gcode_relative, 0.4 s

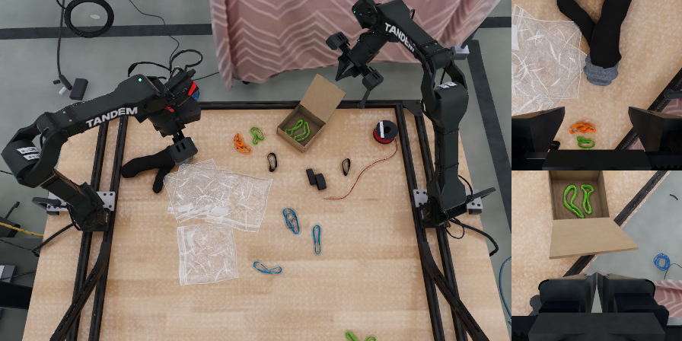R 393 -221 121, -13 44 -89, 75 63 21, 0. L 195 224 143, 11 -12 -99, 89 45 4, 79. Camera -276 23 1043, 38 0 -92, -1 -100 0

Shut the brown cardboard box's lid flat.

T1 G91 G1 X-24.1 Y20.9 Z10.8 A0.4 B0.4 C0.2 S0.1
T2 G91 G1 X0.0 Y0.0 Z0.0 A0.0 B0.0 C0.0 S79.8
